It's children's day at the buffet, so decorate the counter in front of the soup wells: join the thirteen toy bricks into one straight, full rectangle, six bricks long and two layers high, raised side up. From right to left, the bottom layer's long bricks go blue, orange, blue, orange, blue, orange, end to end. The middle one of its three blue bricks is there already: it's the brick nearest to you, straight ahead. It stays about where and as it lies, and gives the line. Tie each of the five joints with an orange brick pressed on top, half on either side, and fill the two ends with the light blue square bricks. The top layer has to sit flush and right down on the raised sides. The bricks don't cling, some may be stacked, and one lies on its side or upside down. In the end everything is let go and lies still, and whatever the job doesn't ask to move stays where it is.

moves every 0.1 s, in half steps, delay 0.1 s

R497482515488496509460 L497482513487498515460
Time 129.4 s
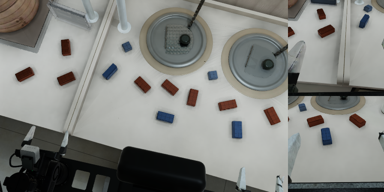C577 R590702239524519595597503475101 L424700272517517597598500482101

R496462527475492515460 L496466527473496528460
R489444564458488523466 L491446557456498546467
R482442592445484530486 L486442579447500558487
R479458617437490530495 L485454593445508550500
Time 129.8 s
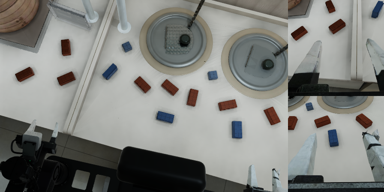C577 R588694244516532593597510480057 L422693279508540591596522482057

R476468640432492528500 L478470599447510542500
R448494672427488523500 L439498621441506541500
R427516699421488523500 L438516642434518536500
R405552712418488517500 L422546635436518526500
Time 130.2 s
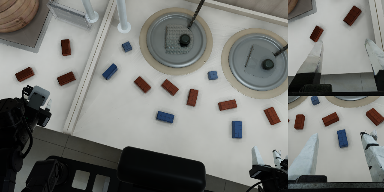C577 R586687258509555583596518478054 L417688299499571570581542459055

R384582720415488512500 L415562622440522517500
R365618716415490505500 L408582599446522507500
R346650712415490501500 L407594583451520500500
R330682695415490495500 L407604562458518494500
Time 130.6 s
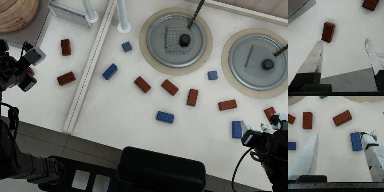C577 R579689277503573568595519476054 L401700320498592538566530431055

R321710678418490490500 L408610548461520492500
R319724650424492487500 L420604527467516488500
R321734623429492484500 L430596517475514487500
R341722592439492484500 L450574506481512490500
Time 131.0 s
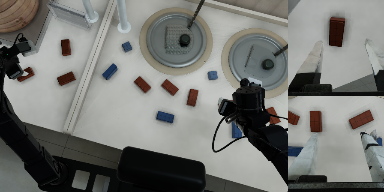C577 R566701295501587550595514473054 L385720329506599514554509416055

R362704563450492484500 L462556502488508490500
R396666538462494485500 L482530500495504495500
R430622517473494489500 L492516500
R465570501484494493500 L498506498
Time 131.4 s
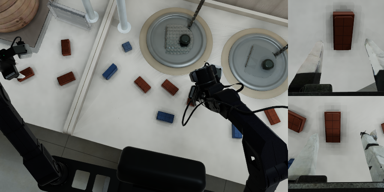C577 R549724306505595531596503473054 L379730329511599507549500413055

R489526498493498497500
R496504503
hold
hold
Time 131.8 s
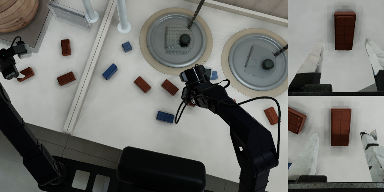C577 R546729305507596527597501474054 L379730329511599507549501413055

hold
R502522498 L503520493498500498500
R503544495498498498500 L506538491497502496500
R505556495 L509548492
R504556499 L505552497
R503540504 L504538501
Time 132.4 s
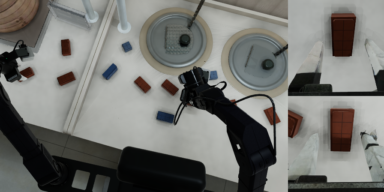C577 R546736305507596527597500475054 L379736329512599507549500413055

R503526504 L505524503500500500500
R503512504 L503510504
R502506502 L502504502
hold
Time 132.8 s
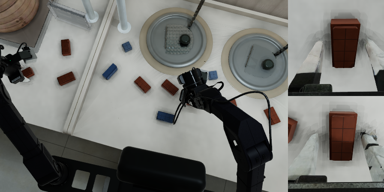C577 R546740306507596526597499475054 L379741329512599507549500413055

hold
hold
R500502502502500500465
R500502502502500500465
R502502500500500500478
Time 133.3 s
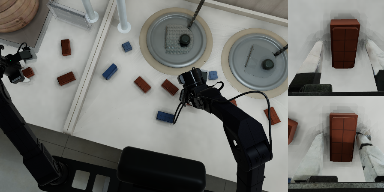C577 R546740306507596526597500475036 L379741329512599507549500413055

R500500498500500500488
R502500500500500500488
R502500500500500500488
R492476500502496502490
R484450501502492502490
R449432490500466502490
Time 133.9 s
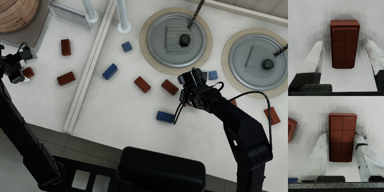C577 R546739306507596525597499476032 L380741329512599507549500413055

R415422483498440502490
R389442466496420503490
R377460458496412503490
R376480452496408503490
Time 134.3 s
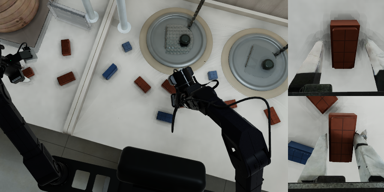C577 R532728302497597523598498519031 L380741329512599507549500413055

R376490454496408503490
R384508455498410502490
R391518455498410502490
R410532460500420502490
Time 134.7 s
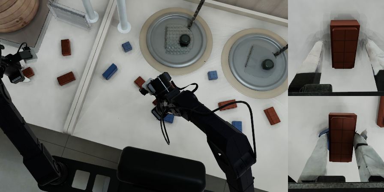C577 R512726294483597516567500574031 L380741329512599507549500413055

R426540468501430504490
R459548480501452504490
R482550492501470504490
R498536498500486502490
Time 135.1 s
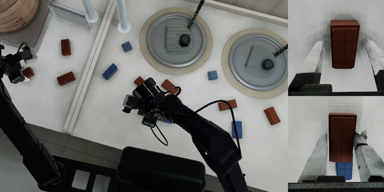C577 R500733289475597508529499596031 L380741329512599507549500413055

R503522504
R501506506
hold
hold
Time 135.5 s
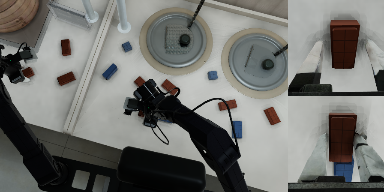C577 R501737289475597507526499597031 L380741329512599507549500413055

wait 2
R505506503
R511512506500500502490
R515514505
R511508506500500502490
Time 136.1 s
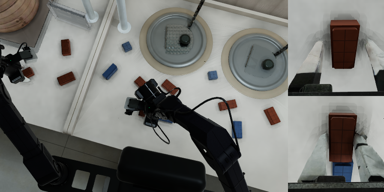C577 R502739290474596507525500597031 L380741329512599507549500413055

R505504505
R503500505
hold
hold
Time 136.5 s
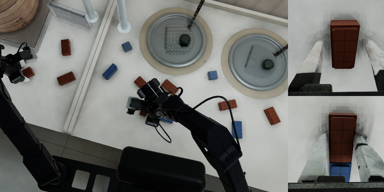C577 R503740290473596507525500597031 L380741329512599507549500413055

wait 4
R500498500500500500523 L500500500500500500464
R500498498500500500523 L500500500500500500464
R500498498502500500516 L500500500500500500478
R500498498 L500500500500500500488
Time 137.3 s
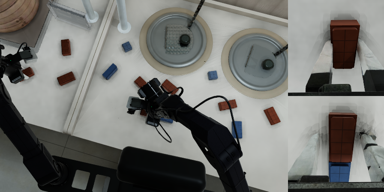C577 R503740290474596507525500597052 L380741329512599507549500413031

R498496500 L500500500500500500489
L500500500500500500489
hold
R515474503500504502500 L516474499502504500490
R531448504502506502500 L534450495502508500490
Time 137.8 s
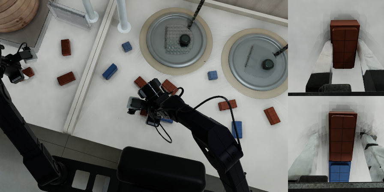C577 R503740290473596508525499597053 L380740329512599506549500413031

R576438503502516500500 L578440484500516500490
R615442501500526498500 L613446472498522500490
R647454500497534496500 L640462459496528501490
R660462503499538496500 L646472453496528501490
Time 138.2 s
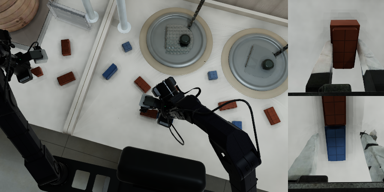C577 R517732289476597509534500594053 L396731325513599505539499408031

R664470505499540496500 L648480453496530501490
R666476504499540496500 L648482455498530500490
R666480502497540496500 L646486455498530500490
R666486502497540496500 L646488453498530500490
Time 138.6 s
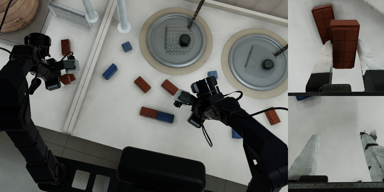C577 R546728289482598511555501584053 L425727317513599500522497403031

R667490500497540496500 L644492454500528500490
R669496496497542495500 L646492455500528500490
R668500494495542495500 L646494455500528500490
R668502494495542497500 L646498457502530498490
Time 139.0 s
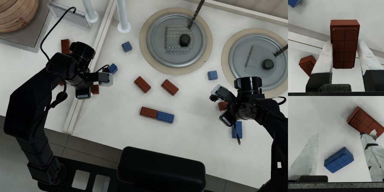C577 R575727289487598513572500569053 L453725308512599497506496400031

R668506492495542497500 L646502457502528498490
R666510494495540497500 L644506456502526500490
R649518491494536499500 L644508456502526500490
R633522491494534501500 L644510456502526500490
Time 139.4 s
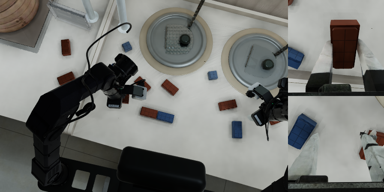C577 R603726289493599514586499552053 L481725300512599496489498401031

R602526489494526501500 L628514459502522498490
R578526490496520501500 L615518462504518497490
R543524493496510501500 L582520471502512498490
R520522498 L561522477502508498490
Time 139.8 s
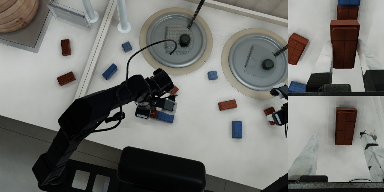C577 R620729288495599513592499538053 L504728292513599496476499403031

R506514501 L532516487
R502510500 L516512497
R502506500 L506506501
R500504500
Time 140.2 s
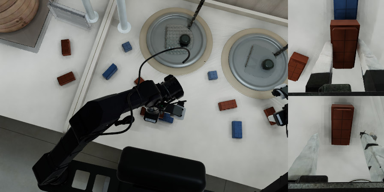C577 R622731287495599512593500538053 L510731289513599496473499404031

R500504500
R502504500
hold
hold
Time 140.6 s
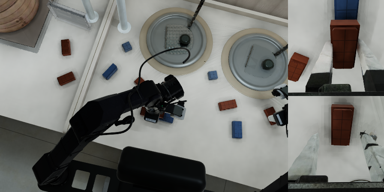C577 R622731287495599512593500538053 L510731289513599496473499404031

hold
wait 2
R498518498500500502495 L503506495
R494534499498500502495 L504514491
R493544497 L504516491
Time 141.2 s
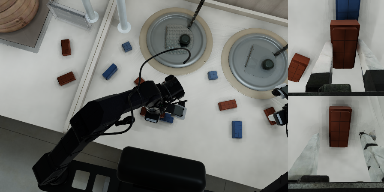C577 R622733288495599513593500538050 L511731289514599497474500404031

R494546499498502502500 L502516491
R496534501 L501510496
R494522501500500500500 L502504498500498502490
R494510501 L500502498
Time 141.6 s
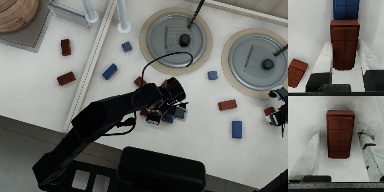C577 R623739288495599513593500537049 L512734288514599497474500403031

R494504499
R496502499
hold
hold
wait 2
